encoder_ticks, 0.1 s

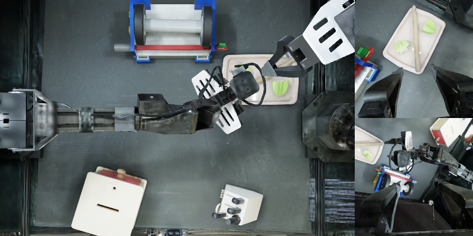R joints -38 -8 -24 30 110 -149, 100 -160 423, -28 37 -89, -51 72 46, 56. L joints 2 32 -17 30 42 -49, 86 -145 129, 34 -56 -76, -84 -54 2, 49. Camera -1 1 854, 3 -1 -100, 1 -100 1
1620,1954,1775,2387,3301,358,56,2069,2411,1854,2385,2529,1496,49

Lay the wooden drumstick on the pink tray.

1620,1954,1775,2387,3301,358,57,2044,2303,1977,2405,2532,1464,50
